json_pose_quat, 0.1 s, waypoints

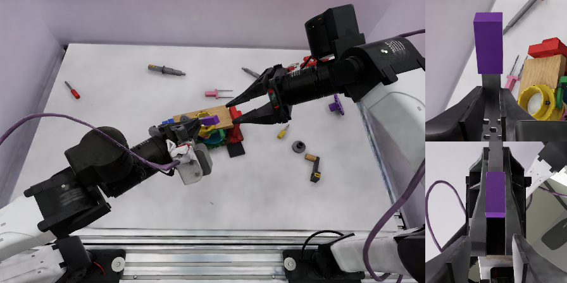R 253 -54 334, 4 84 -53, -60 -40 -69, 29. L 248 23 291, 61 -78 -10, -62 -40 -67, 12. Camera -2 3 704, 46 -3 -89, 0 -100 3
{"right": {"position": [0.253, -0.054, 0.334], "rotation": [0.463, -0.827, 0.288, 0.136], "gripper": 0.029}, "left": {"position": [0.248, 0.023, 0.291], "rotation": [0.055, 0.503, -0.546, 0.667], "gripper": 0.012}}

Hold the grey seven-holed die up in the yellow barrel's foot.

{"right": {"position": [0.248, -0.052, 0.332], "rotation": [0.462, -0.826, 0.288, 0.146], "gripper": 0.030}, "left": {"rotation": [0.057, 0.507, -0.547, 0.664], "gripper": 0.000}}
